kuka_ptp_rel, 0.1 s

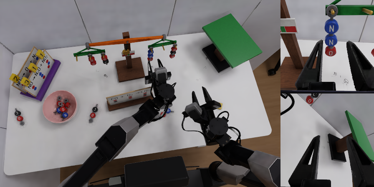R joints 34 77 -16 -52 -35 -40, 303 -242 202, 99 -2 -16, 10 -71 69, 37. L joints -56 151 -119 -32 59 0, 469 -98 167, 100 6 -3, 6 -100 -1, 38. Camera 84 16 944, 32 -5 -95, -15 -99 0

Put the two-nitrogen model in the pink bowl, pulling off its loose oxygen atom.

R: GRIP(37.8)
L: PTP_REL {A1 -0.08, A2 0.01, A3 -0.04, A4 0.03, A5 0.08, A6 0.00}
L: GRIP(38.0)
